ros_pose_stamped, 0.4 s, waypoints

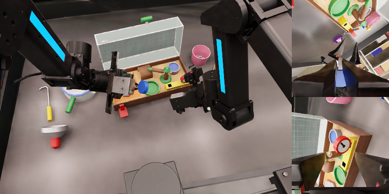R 382 -201 97, 80 7 -59, -56 -23 -79, 54. L 368 -12 164, 0 -84 -54, 79 -33 52, 8. Camera 32 38 713, 47 -11 -88, -24 -97 0
right_pose: {position: {x: 0.3816, y: -0.2006, z: 0.0971}, orientation: {x: -0.709, y: 0.540, z: -0.336, w: 0.303}}
right_gripper: {position: 0.0536}
left_pose: {position: {x: 0.3683, y: -0.0121, z: 0.1641}, orientation: {x: 0.789, y: 0.385, z: -0.208, w: 0.431}}
left_gripper: {position: 0.0076}

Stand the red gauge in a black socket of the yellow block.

right_pose: {position: {x: 0.3723, y: -0.1861, z: 0.1206}, orientation: {x: -0.622, y: 0.640, z: -0.254, w: 0.373}}
right_gripper: {position: 0.0543}
left_pose: {position: {x: 0.3717, y: -0.0332, z: 0.1751}, orientation: {x: 0.772, y: 0.354, z: -0.228, w: 0.476}}
left_gripper: {position: 0.0000}
